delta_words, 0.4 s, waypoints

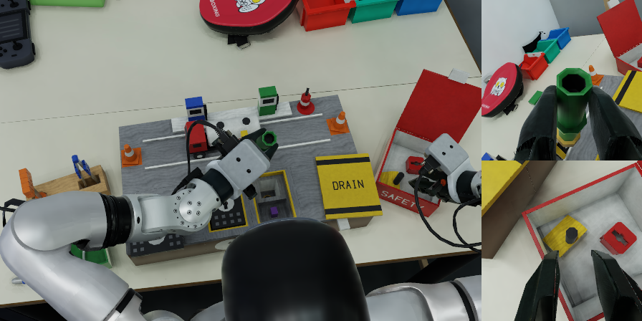R 331 766 370, -41 76 50, 76 -1 65, 26. L 39 600 353, 65 14 75, 66 38 -65, 22. Camera 849, 0 88 47, 100 0 0

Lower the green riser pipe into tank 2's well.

R right 0 tipaway 0 open 1 L right 11 down 36 tipnear 19 ccw 9 tipright 9 close 12
